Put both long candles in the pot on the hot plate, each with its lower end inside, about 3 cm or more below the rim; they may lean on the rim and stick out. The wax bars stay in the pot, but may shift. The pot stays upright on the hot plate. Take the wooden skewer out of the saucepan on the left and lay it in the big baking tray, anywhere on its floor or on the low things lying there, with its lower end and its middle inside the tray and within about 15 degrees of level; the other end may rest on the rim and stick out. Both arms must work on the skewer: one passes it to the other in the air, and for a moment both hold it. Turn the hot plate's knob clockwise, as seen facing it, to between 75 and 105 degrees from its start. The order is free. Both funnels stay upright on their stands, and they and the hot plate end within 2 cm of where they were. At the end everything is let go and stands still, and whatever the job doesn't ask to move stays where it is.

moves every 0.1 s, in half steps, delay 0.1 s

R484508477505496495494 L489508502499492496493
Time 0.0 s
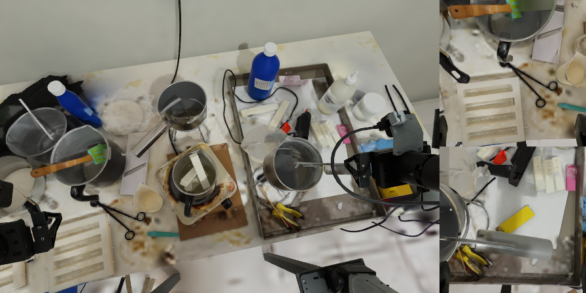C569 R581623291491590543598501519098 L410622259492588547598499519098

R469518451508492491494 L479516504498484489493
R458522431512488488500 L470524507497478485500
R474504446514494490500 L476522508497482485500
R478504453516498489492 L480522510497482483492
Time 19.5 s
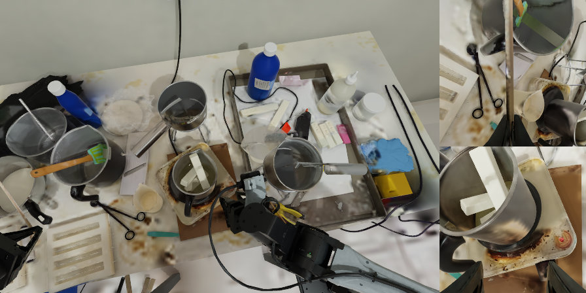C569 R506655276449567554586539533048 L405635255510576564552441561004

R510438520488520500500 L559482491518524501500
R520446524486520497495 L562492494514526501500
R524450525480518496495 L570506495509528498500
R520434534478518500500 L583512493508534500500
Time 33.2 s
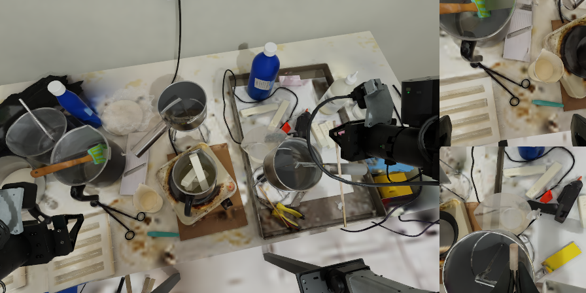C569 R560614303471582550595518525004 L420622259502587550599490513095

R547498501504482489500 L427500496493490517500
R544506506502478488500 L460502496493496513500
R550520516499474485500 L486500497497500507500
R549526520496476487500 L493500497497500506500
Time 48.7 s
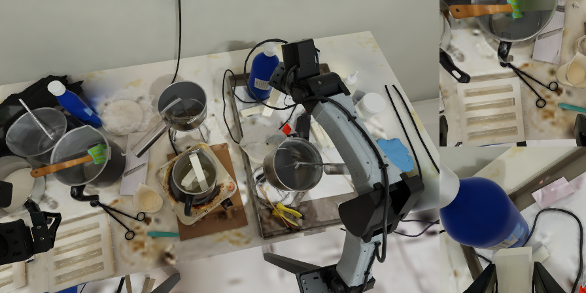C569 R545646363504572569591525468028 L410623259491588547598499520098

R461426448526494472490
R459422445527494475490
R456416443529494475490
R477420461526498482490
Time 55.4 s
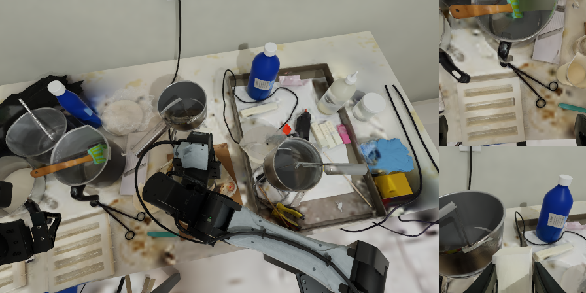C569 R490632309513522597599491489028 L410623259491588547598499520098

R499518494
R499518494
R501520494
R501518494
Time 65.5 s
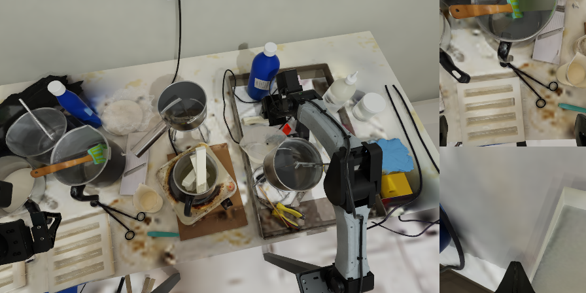C569 R540694360467589532521540411000 L410623259491588547598499520098

R501454492497494504500
R504438491498494502500
R508426489
R533424474496500487520
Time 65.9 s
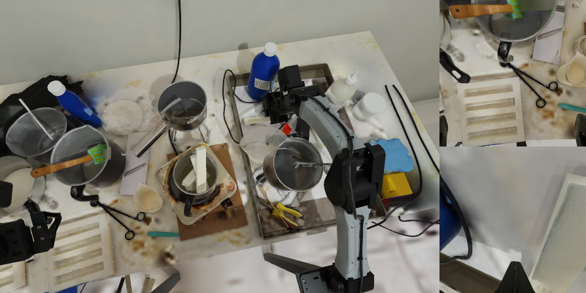C569 R540688360467589531521539410000 L410623259491588547598499520098

R559432456493506474520
R566452453490508470535
R563472459491506472521
R553492467490504476511
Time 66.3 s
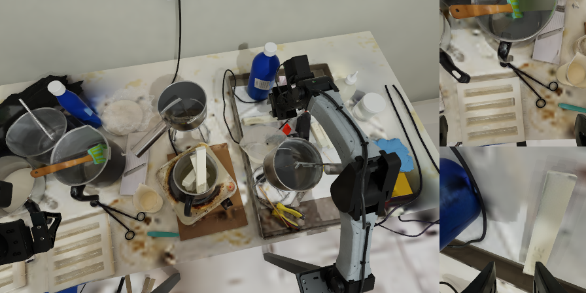C569 R545676357475591532522537410035 L410623259491588547598499520098

R546502472490502480500
R540506473489502482500
R535502476490502486500
R530496479494500487500
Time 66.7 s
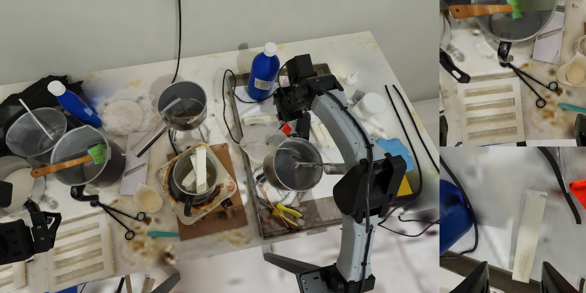C569 R549675354484594530522533408040 L410623259491588547598499520098

R530492481496500489500
R530492481496500489500
R526500482494500491500
R522510482491500492500
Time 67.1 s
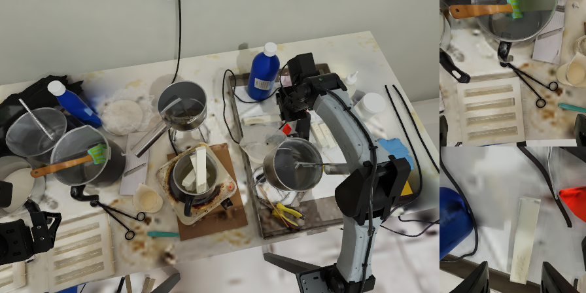C569 R552673353488594531522533408040 L410623259491588547598499520098

R517514485491498494500
R515512487493498495500
R512512488495498495500
R512512490494498497500
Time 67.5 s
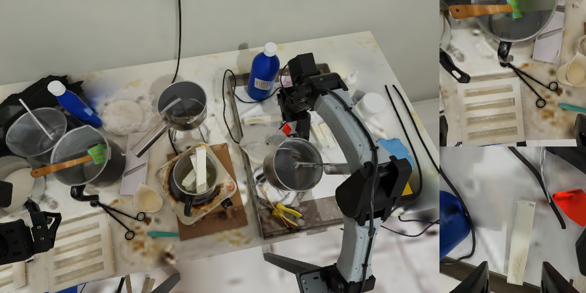C569 R553673352490595530522531408040 L410623259491588547598499520098

R510510490494498497500
R507506493
R505506495
R501504496
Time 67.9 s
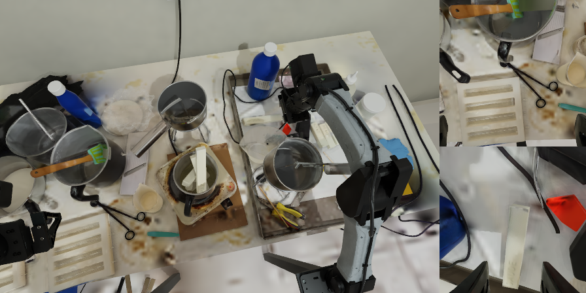C569 R554673352491596528523529407040 L410623259491588547598499520098

R500504498
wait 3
R493530507497504504500
R485558513495508507500
R483568517494510509500
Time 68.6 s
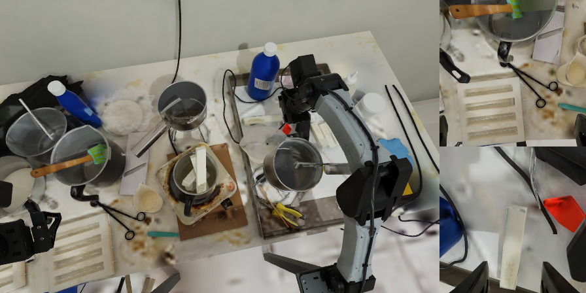C569 R554674351491596527524529407040 L410623259491588547598499520098

R477590522492514511500
R474606521490514512500
R474602519490512510500
R476590518492508509500
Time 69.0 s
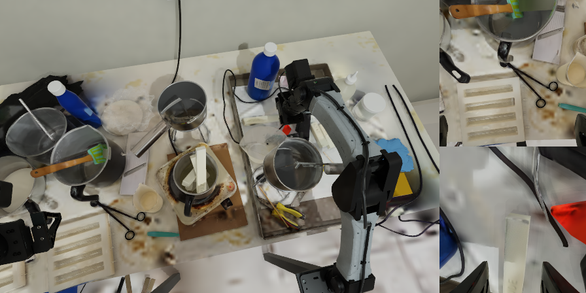C569 R553683354491596526519527406040 L410623259491588547598499520098

R479570514496506509500
R481556513499504508500
R482544509497504507500
R482542507497502506500
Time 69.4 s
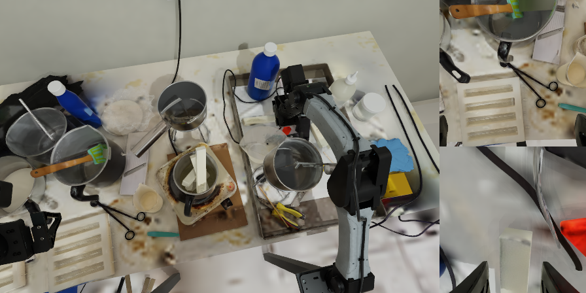C569 R552690356490596526516527405040 L410623259491588547598499520098

R485540503495502505500
R485536503495502505500
R485534503495502505491
R487534504495502505491
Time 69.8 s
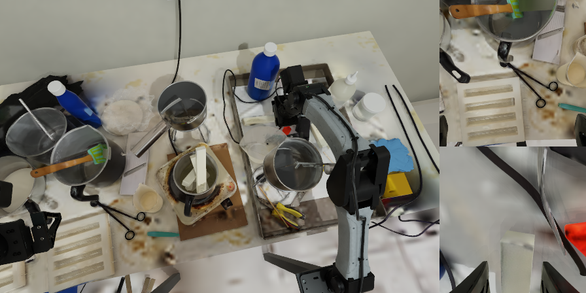C569 R552691356490596526516527405038 L410623259491588547598499520098

R487532504495502505464
R485528503497502506468
R487528502497502506486
R493530493493502503500
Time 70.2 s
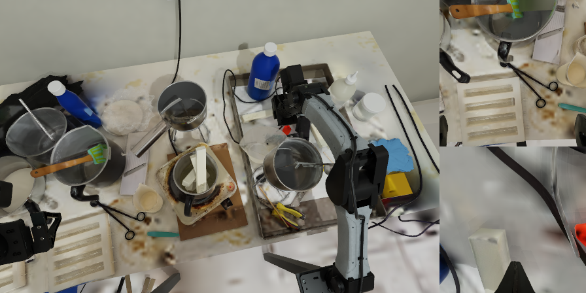C569 R552692357489596526515528405000 L410623259491588547598499520098

R495514495
R494498497
R497486495
R499478494
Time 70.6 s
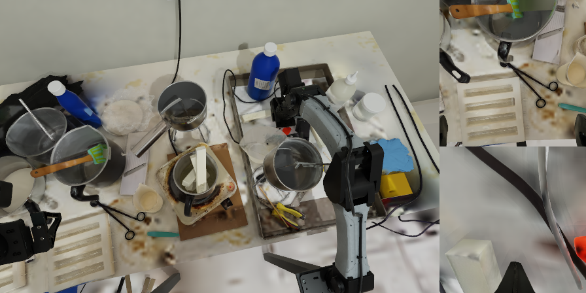C569 R551695357488596524514526404000 L410623259491588547598499520098

R503460493
R510442492
R517418495
R522396500
R517404505506498501500
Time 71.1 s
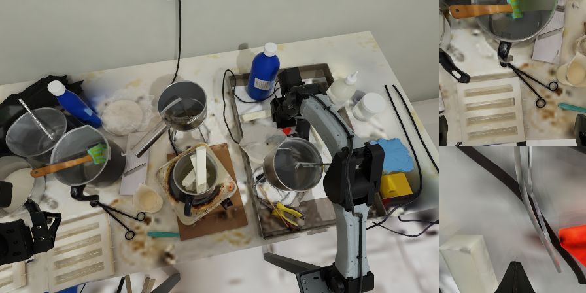C569 R551693355488597521514522404000 L410623259491588547598499520098

R518424503506498499500
R516444499
R513456496
R512454502508498500500
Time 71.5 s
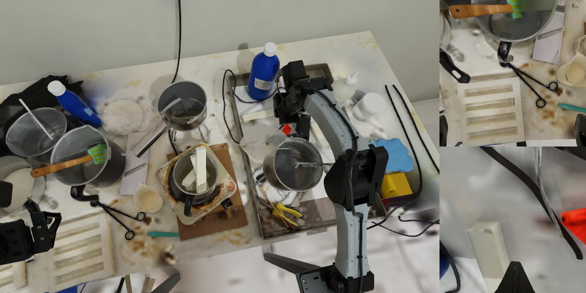C569 R552688356488597521513523404000 L410623259491588547598499520098

R511452504508498500500
R509454506510498500500
R507464505506498499500
R504482503
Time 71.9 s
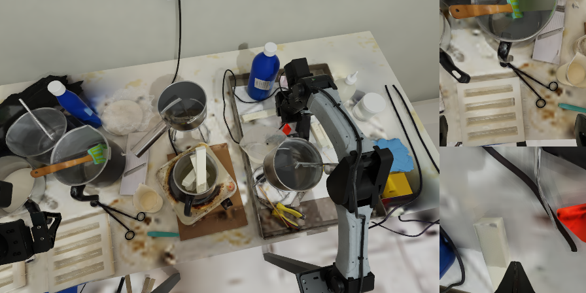C569 R553684356488597523514525404000 L410623259491588547598499520098

hold
R502508498
R502508500
R502508500
R502508500
R502508500
R502508500
R500508500
R500508500
R500506500
R500506500
R500506500
R500506500
R500506500
R500506500
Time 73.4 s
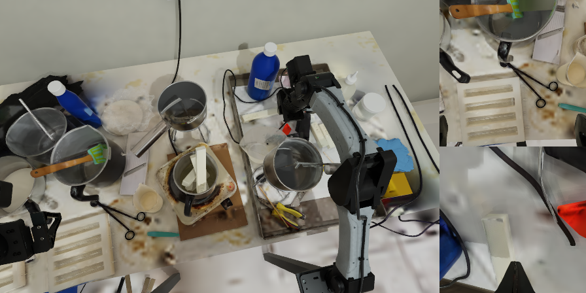C569 R553681356488596524515525404000 L410623259491588547598499520098

R500506500
R491478525513496505500
R484450552527492509500
R461450564535484511500
R440456568538480513500
R423492542528480511500
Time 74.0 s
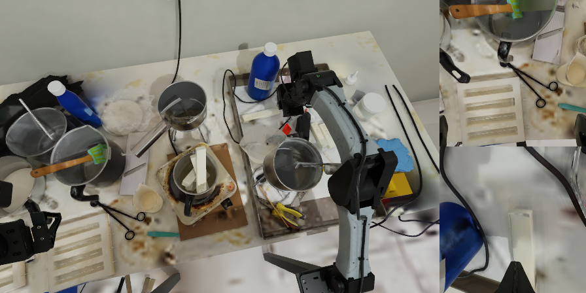C569 R552677361486593533516535408000 L410623259491588547598499520098

R411520518518482512500
R414534500508484510500
R433538499504488509500
R455536510507494507500
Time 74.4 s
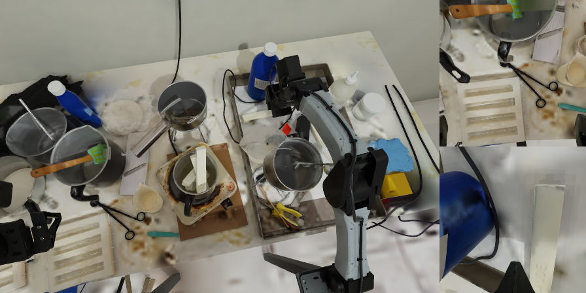C569 R542681363481590538523542412000 L410623259491588547598499520098

R471552513505498507500
R480566510
R486558510
R486544508
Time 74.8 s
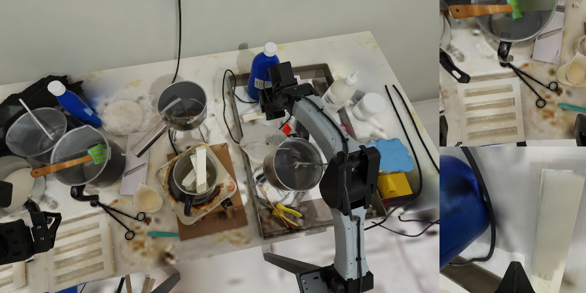C569 R539687364479589540524544413000 L410623259491588547598499520098

R486530508
R489526506
R492522500
R496520491
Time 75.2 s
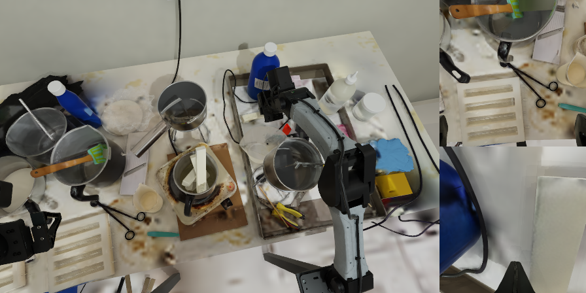C569 R539691365479589541523545414000 L410623259491588547598499520098

R501512482491500502500
R504502476487500502500
R508492471484498501500
R509490465480498500500
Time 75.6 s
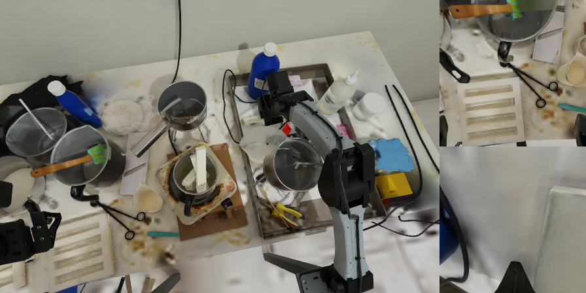C569 R539695362480591537524541412000 L410623259491588547598499520098

R510488469482498501500
R507490475484498501500
R504492480487498502500
R498492487491498502500
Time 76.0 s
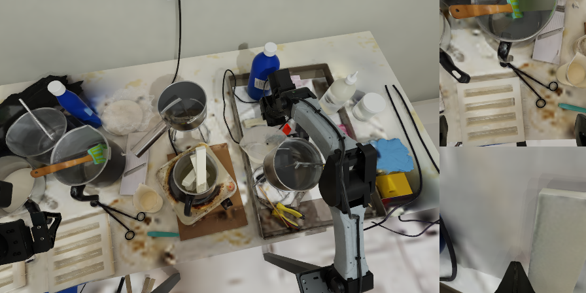C569 R541693359482593531524535409000 L410623259491588547598499520098

R496482491493498503500
R495468493495498505500
R495452495497498506500
R495442493497498506500
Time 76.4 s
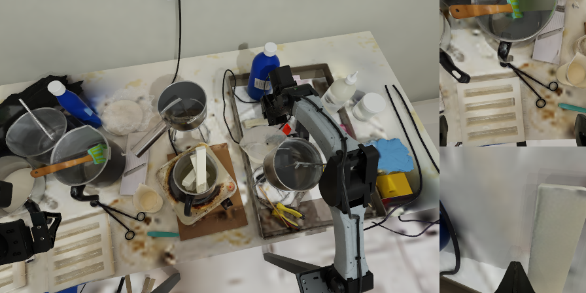C569 R542690359482594529524533409000 L410623259491588547598499520098

R520436481492502500519
R542434469488506500519
R552448463486508497540
R550452463488506498527
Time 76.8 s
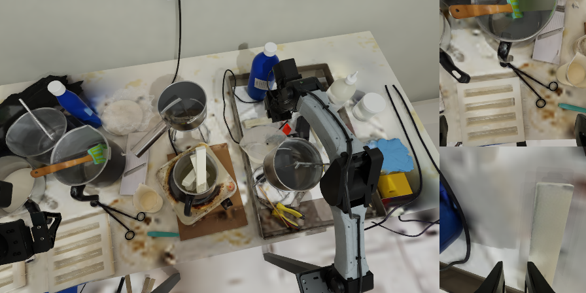C569 R545685357484595526522529407025 L410623259491588547598499520098

R534446470494504499513
R523446474496502499500
R519452477
R518458481498502500500
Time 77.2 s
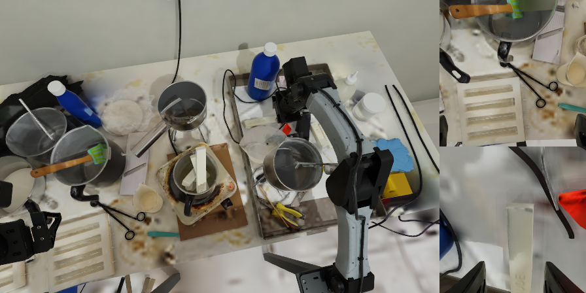C569 R551682354486597521520524405044 L410623259491588547598499520098

R519458485
R519456485500502498500
R517454485
R513456486
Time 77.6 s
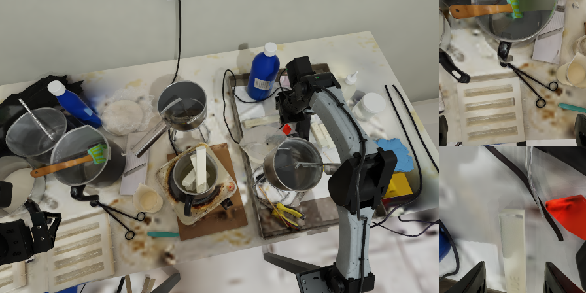C569 R553682353487597520518522404044 L410623259491588547598499520098

R508458489
R506460491
R505464493
R505468493
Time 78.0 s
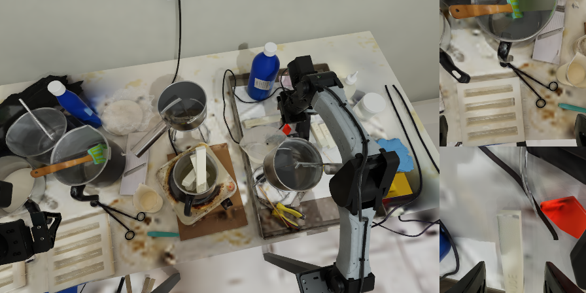C569 R554680352487597519518522404044 L410623259491588547598499520098

R505468493
R503470494
R503480496
R500494498
